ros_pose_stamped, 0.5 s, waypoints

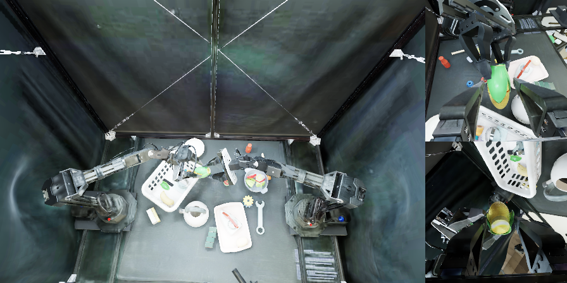R 124 18 283, 2 85 -52, -69 -37 -62, 42. L 123 49 292, -10 -86 -51, -99 10 3, 45. Camera -228 1 1248, 45 0 -89, 2 -100 1
right_pose: {position: {x: 0.1235, y: 0.0178, z: 0.2827}, orientation: {x: -0.808, y: 0.328, z: 0.176, w: 0.457}}
right_gripper: {position: 0.0422}
left_pose: {position: {x: 0.1228, y: 0.0489, z: 0.2923}, orientation: {x: 0.587, y: -0.639, z: 0.324, w: 0.377}}
left_gripper: {position: 0.0448}

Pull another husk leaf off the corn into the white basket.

right_pose: {position: {x: 0.1237, y: 0.0177, z: 0.2825}, orientation: {x: -0.808, y: 0.330, z: 0.176, w: 0.455}}
right_gripper: {position: 0.0000}
left_pose: {position: {x: 0.1235, y: 0.0513, z: 0.2919}, orientation: {x: 0.589, y: -0.640, z: 0.321, w: 0.375}}
left_gripper: {position: 0.0537}
